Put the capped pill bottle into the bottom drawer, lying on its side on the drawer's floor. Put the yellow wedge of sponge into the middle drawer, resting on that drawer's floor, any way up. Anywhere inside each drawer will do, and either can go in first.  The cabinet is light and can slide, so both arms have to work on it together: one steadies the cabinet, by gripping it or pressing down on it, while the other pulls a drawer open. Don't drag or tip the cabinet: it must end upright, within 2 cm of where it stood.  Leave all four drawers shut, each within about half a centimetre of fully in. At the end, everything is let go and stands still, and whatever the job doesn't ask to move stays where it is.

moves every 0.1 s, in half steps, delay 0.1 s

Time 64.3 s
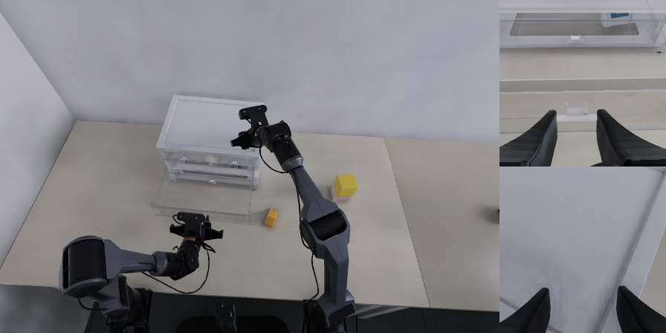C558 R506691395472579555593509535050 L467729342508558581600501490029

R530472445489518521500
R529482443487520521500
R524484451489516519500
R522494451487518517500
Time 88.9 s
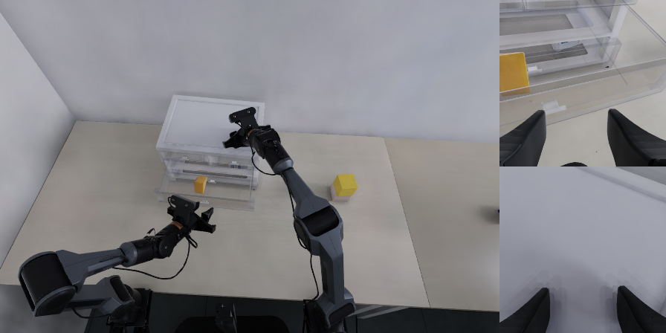C558 R497696405467567566589500545050 L470721347540554575591490459046

R502530494492500496500 L483540523505470520500
R500528494492500496500 L492520542501472512500
R500528494492500496500 L503504568498474504500
R502528494492500496500 L508500582498474502500
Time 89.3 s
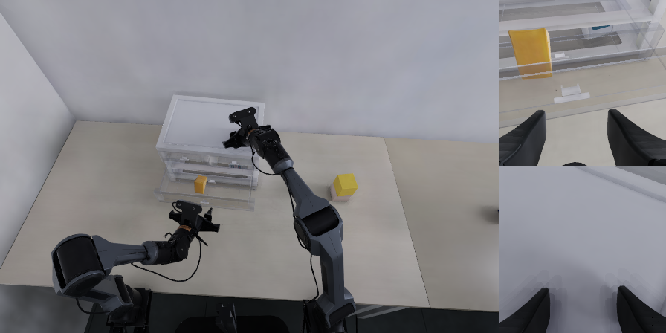C558 R497696405467567566589500545050 L468728351521556580597500474046

R500528494492500496500 L503500570498478500500
R500528494492500496500 L503502570496484500500
R500528494492500496500 L505502576496486500500
R500526496494500496500 L507500578496488500500
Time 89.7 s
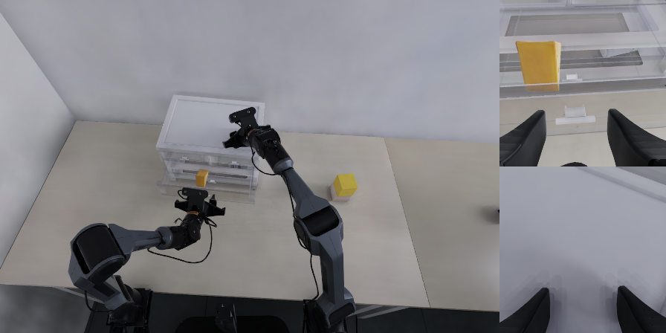C558 R497696405467567566589500545050 L469728363512556582599500486046

R500528496494500496500 L507500572498492500500
R500528494492500496500 L507500564
R502528494492500496500 L506502556
R502528494492500496500 L506500544
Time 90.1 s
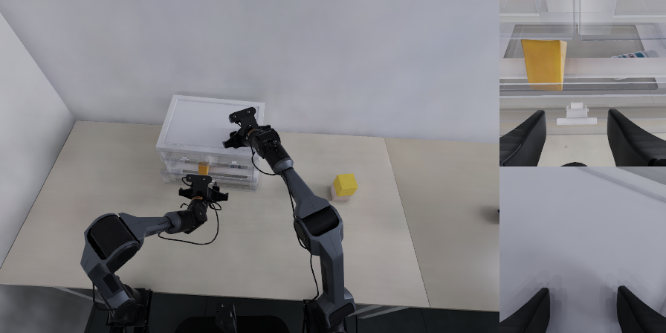C558 R497696405467567566589500545050 L470728375507557582600500491046

R500528494492498496500 L508500536
R500528494492500496500 L507498530
R500528494492500496500 L507498528
R502528496494500496500 L507498524
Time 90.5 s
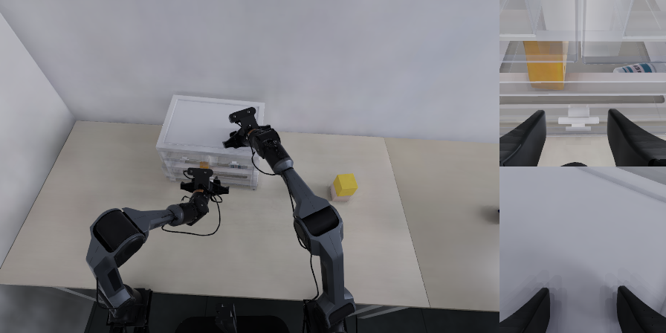C558 R497696405467567566589500545050 L470729381507557582600500491046

R500528496494500496500 L507498522
R500528494492500496500 L507498522
R502530494492500496500 L507498522
R502530494492500496500 L507498518
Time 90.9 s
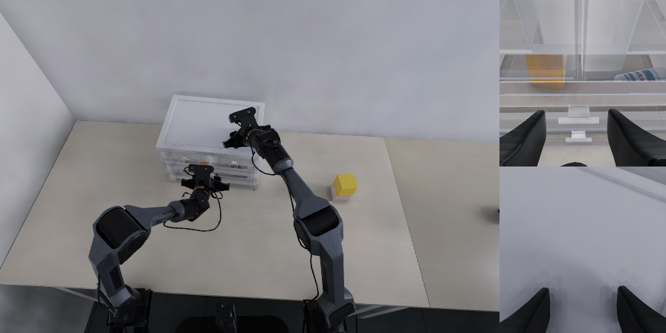C558 R497696405467567566589500545050 L470729384507557582600501491046

R500528494492500496500 L506498510
R502530494492500494500 L506498506
R502530494492500496500 L506498504
R500528494492500496500 L506498504
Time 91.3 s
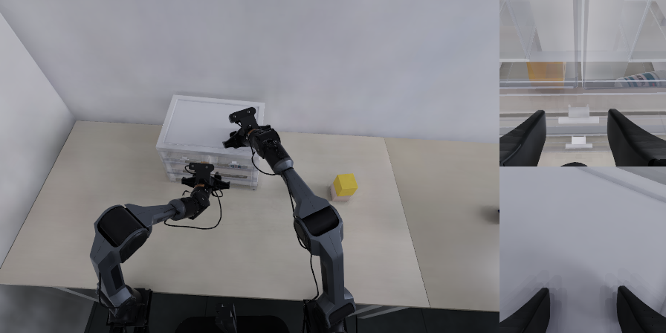C558 R497696405467567566589500545050 L471729385507557582600501491046

R500528494492500496500 L506498504
R502528494492500496500 L506498504
R500528494492500496500 L504498502
R500528494492500496500 L502498502
R500528494492500496500 L502498502
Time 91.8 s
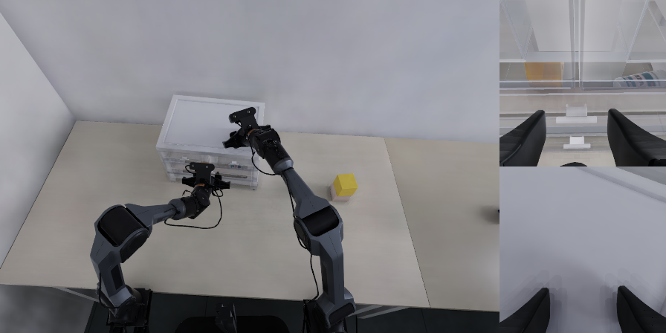C558 R497696405467567566589500545050 L471729385507558581600500491046

R500526496494500496500 L502498502
R500528496494500496500 L499492474500502500514
R500528494492500496500 L496488444500502500514
R500530494492500496500 L491488436500500500507
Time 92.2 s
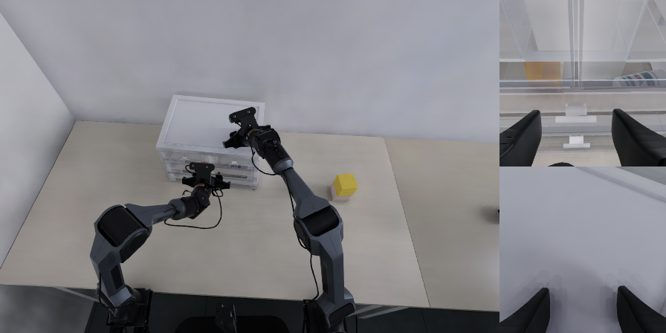C558 R497696405467567566589500545050 L471729384508558581599500490056

R502516494492500496500 L491474428
R500500494492500496500 L487462425
R500488496494500496500 L482454419
R500488496494500496500 L483468441
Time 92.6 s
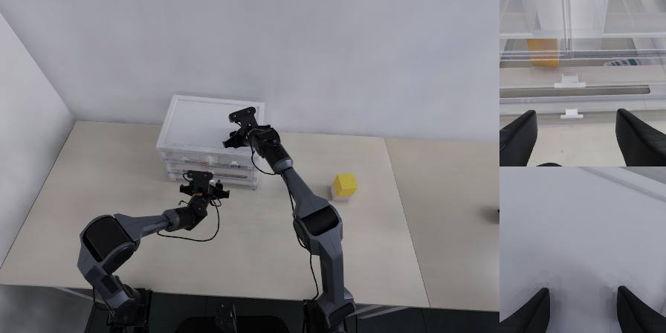C558 R497696405467568566589500545050 L471725375509558581599500489059

R502464494 L484484465
R502436494 L485496483
R511426475 L487500489
R516422465506500504500 L489500488
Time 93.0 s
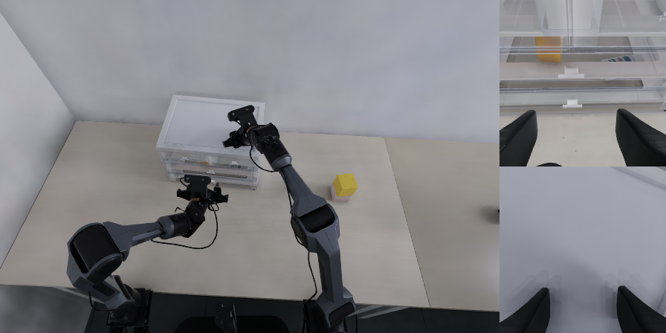C558 R498696403470575559589500545050 L471721369509557581599500489059

R518416465512500505500 L490500490
R519420469514500507500 L492500492
R517428473514500507500 L494500496
R513436479514500507500
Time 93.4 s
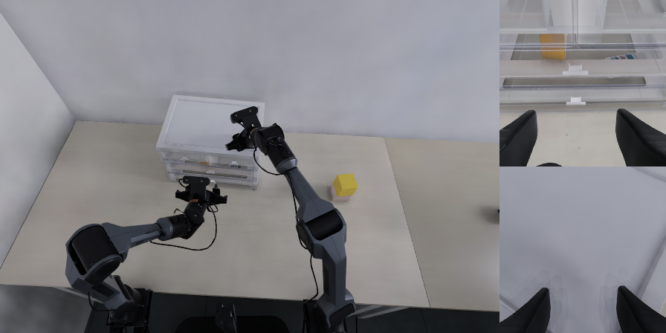C558 R501692396471576558589500545050 L469721368508557582600500490059

R509436486516500509500
R506436492516500509500
R506436494516502509500
R506438494516502509500
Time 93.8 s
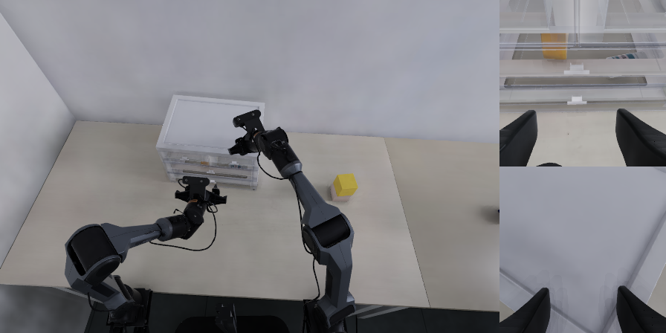C558 R503691392471577557589499546050 L469721367508557582600501490059

R506438494516502509500
R504438496516502509500
R502438502516502509500
R500440506516502509500
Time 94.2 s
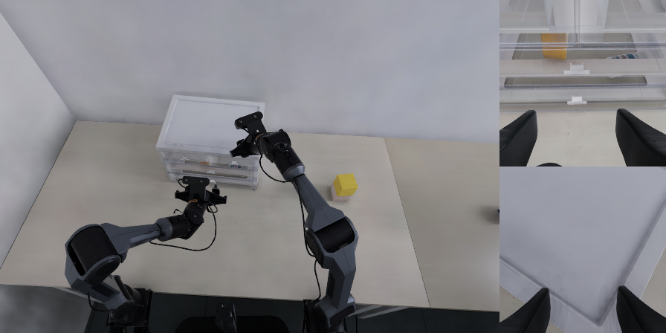C558 R504690390471577557589499546050 L469721367508557582600501490059

R498442508516502509500
R498444508514502509500
R498444508514502509500
R498444510516502509500
R498448508514502509500
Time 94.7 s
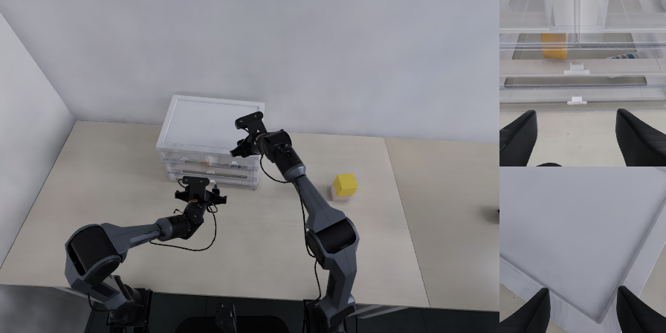C558 R504689390470576558589499546050 L469721367508557582600501490059

R498462508510502508500
R498478504506500504500
R498492502
hold
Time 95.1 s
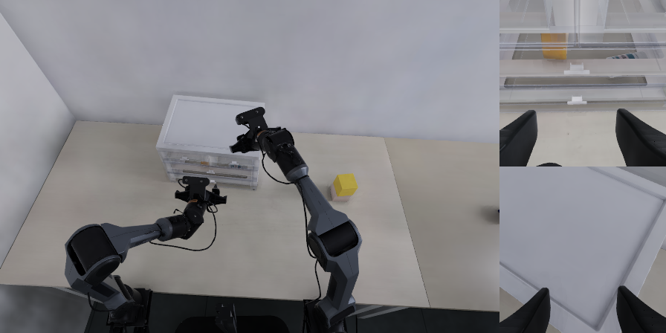C558 R504683391468571562589500546050 L469721367508557582600501490059

hold
hold
hold
hold
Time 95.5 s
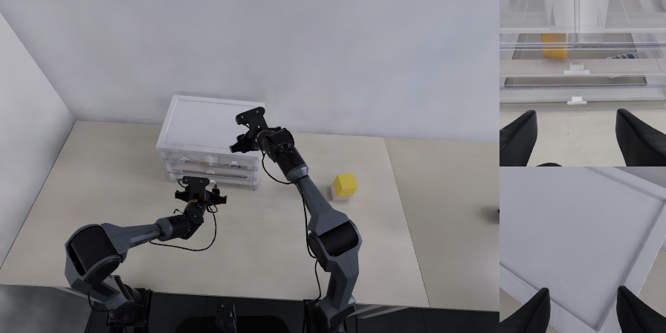C558 R504683391468571563589500546050 L469721367508557582600501490059

hold
hold
hold
hold
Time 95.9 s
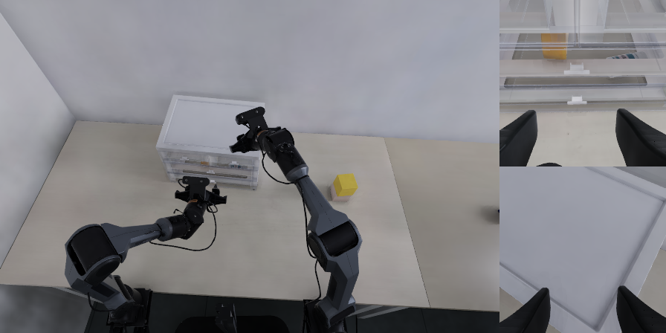C558 R504683391468571563589500546050 L469721367508557582600501490059

hold
hold
hold
hold
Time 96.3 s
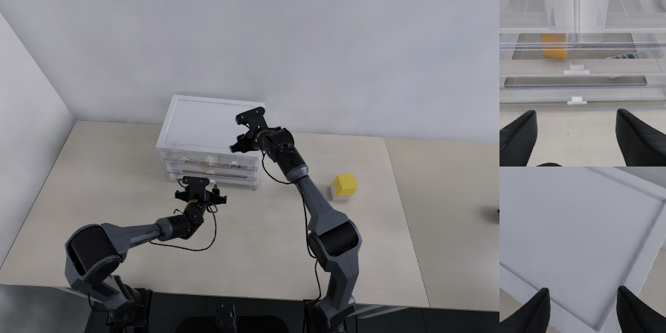C558 R504683391468571563589500546050 L469721367508557582600501490059

done
